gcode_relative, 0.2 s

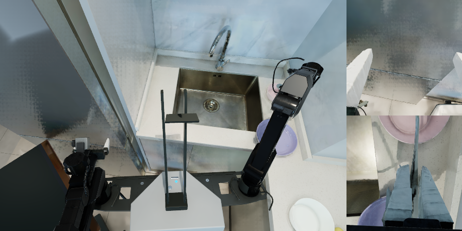R 351 -575 110, 30 -16 -94, -24 -97 9, 12. L 145 335 140, 93 3 -36, 1 -100 -5, 101. Camera -176 23 904, 49 -3 -87, -5 -100 1

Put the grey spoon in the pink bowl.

T1 G91 G1 X3.5 Y-1.0 Z-8.6 A0.5 B2.1 C0.2 S0.0
